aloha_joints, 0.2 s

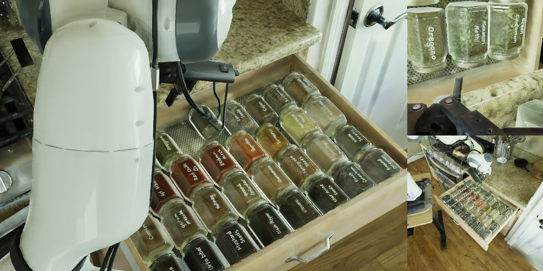R joints -9 36 -2 -100 31 118 -56, 602 -14 52, -16 46 -87, -42 77 48, 78. Camera -213 -115 852, 67 -1 -74, -1 -100 0
[-0.151, 0.634, -0.029, -1.753, 0.535, 2.063, -0.985, 0.89]

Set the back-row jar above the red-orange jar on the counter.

[-0.181, 0.732, -0.031, -1.685, 0.530, 2.088, -1.042, 0.89]
